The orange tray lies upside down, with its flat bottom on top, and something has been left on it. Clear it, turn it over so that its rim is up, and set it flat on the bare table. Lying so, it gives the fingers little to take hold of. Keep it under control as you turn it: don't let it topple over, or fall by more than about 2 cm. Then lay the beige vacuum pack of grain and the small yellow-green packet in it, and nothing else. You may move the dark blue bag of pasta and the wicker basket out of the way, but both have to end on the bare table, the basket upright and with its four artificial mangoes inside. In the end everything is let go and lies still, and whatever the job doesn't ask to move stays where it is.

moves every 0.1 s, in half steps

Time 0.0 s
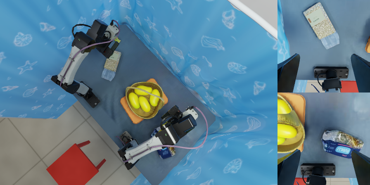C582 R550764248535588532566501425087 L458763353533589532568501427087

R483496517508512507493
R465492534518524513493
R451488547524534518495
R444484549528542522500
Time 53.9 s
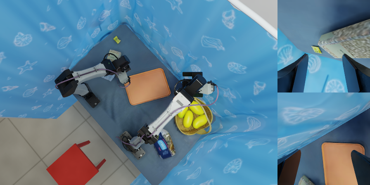C582 R574773307544575549513549414086 L473818350521592533417535456058

L481504537480504517500
L476506540477504520500
L476504558474500520500
L477504536477502517500
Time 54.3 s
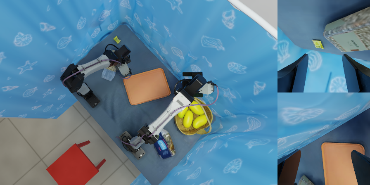C582 R574774307544575549513549414086 L472817363514594532417529452058

L478506531474502515500
L475506534473502516500
L475506553470498516500
L472508532473498513500
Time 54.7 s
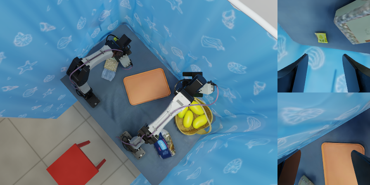C582 R574774307544575549513549414086 L471817373509595529418524448058

L473510525470500513500
L473510525468500512500
L475508544465496512500
L472512526470498511500
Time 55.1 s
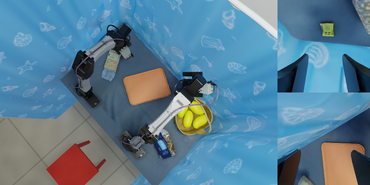C582 R574774307544575549513549414086 L470816387505597525420519443058

L473522519465498510500
L471530518462498510500
L475534531462496510500
L471534515465496507500
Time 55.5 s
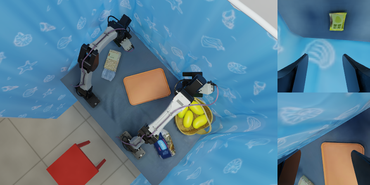C582 R574774307544575549513548413086 L469818399501598520423514438058

L473544485465498507500
L479548466465500504500
L485550466468500504500
L487548470469498502500
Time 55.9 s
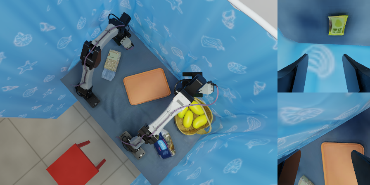C582 R574774307544575549513548413086 L468824401499599514423508436058

L484540473472498502500
R502496501 L484532473473496500500
L484530470473496500500
L485530468474496499500
